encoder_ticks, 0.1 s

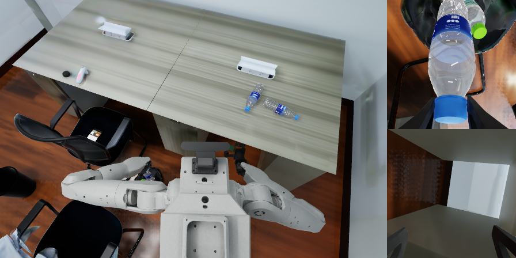R joints 18 -56 30 125 45 -45 5, 439 -247 -183, 92 0 -39, 39 1 92, 89. L joints 25 79 -78 -114 -45 22 57, 305 434 -336, 12 29 -95, -83 55 6, 34. Camera -151 24 1142, 47 3 -88, 3 -100 -2
2252,1416,2387,3473,2562,1533,2103,89,2335,2941,1158,754,1536,2298,2694,34

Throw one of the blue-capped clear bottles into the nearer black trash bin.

2252,1416,2387,3473,2562,1533,2103,89,2320,2902,1142,791,1517,2321,2681,0
